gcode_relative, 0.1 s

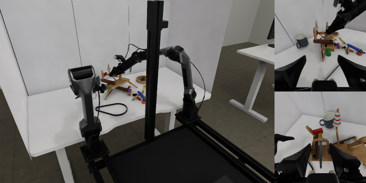R 411 27 161, 49 60 -63, 53 -78 -32, 53. L 331 166 139, 65 -64 -41, -71 -71 -1, 100. Camera -711 420 705, 77 -40 -50, -46 -89 0

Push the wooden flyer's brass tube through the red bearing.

T1 G91 G1 X0.4 Y0.6 Z0.1 A0.0 B0.0 C0.0 S41.9
